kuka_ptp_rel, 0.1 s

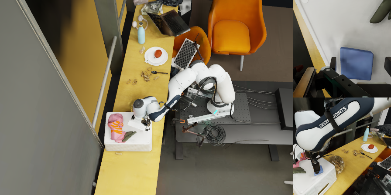R joints 9 28 15 -100 -5 126 133, 608 262 192, -3 6 -100, 95 -30 -4, 78. Camera 509 979 2082, 3 -45 -89, -100 -7 -1

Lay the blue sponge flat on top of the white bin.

PTP_REL {A1 -0.12, A2 -0.98, A3 0.07, A4 0.82, A5 0.29, A6 -1.79, A7 -0.23}
GRIP(77.8)
